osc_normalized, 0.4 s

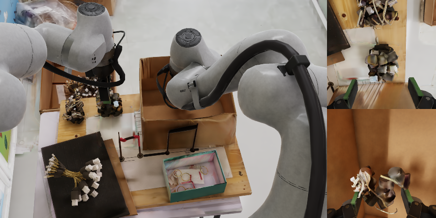R 645 -115 55, 21 3 -98, -97 -9 -21, 67. L 610 124 117, 0 0 -100, 100 5 0, 85. Camera -183 -49 1120, 58 -1 -81, -1 -100 0

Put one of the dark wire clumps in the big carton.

[-0.002, 0.000, -0.033, 0.000, 0.000, 0.000, 0.37, 0.000, 0.000, 0.000, 0.000, 0.000, 0.000, -1.00]
